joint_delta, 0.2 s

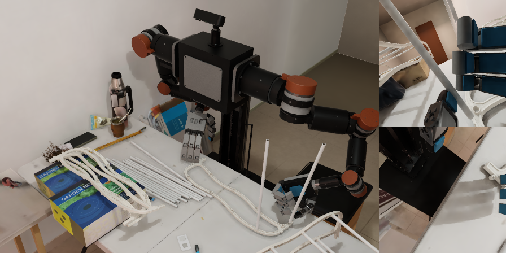R joints 83 -95 -18 79 -76 -78 -91, 42 -26 48, -24 -8 -97, -97 8 23, 141, tips -102 -34 149, -164 -200 127, -134 -218 125, -105 -236 123. L joints -9 -34 -143 95 -144 -78 24, 233 612 103, 93 34 -11, 34 -94 3, 0, tips -98 74 130, -84 90 117, -48 86 87, -23 101 76. Camera 1417 1106 1380, -62 -55 -56, -67 75 0

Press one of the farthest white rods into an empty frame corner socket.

R501500500498500501502501t500500500i500500500m500500500r501501501 Lt500500500i500501501m500500501r500500501
